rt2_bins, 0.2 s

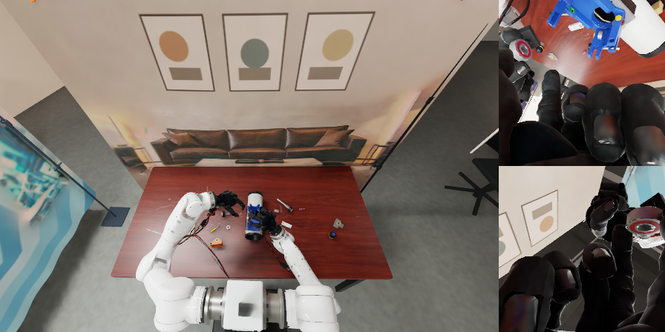R 390 6 298, 17 96 -23, -52 -12 -85, 22, tips -51 -137 167, -24 -165 159, -30 -151 102, -14 -149 95, -3 -130 70. L 411 56 320, -47 -60 -65, 85 -51 -15, 36, tips -32 134 202, -13 168 192, -1 133 118, 2 131 100, 14 126 83. Camera -71 -30 1282, 63 4 -77, 4 -100 -2

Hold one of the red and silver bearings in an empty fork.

0 128 128 128 128 128 128 216 128 128 128 128 128 128 128 128 128 128 128 128 128 128 128 127 121 130 126 130 127 150 128 128 128 128 128 128 128 128 128 128 128 128 128 128 128
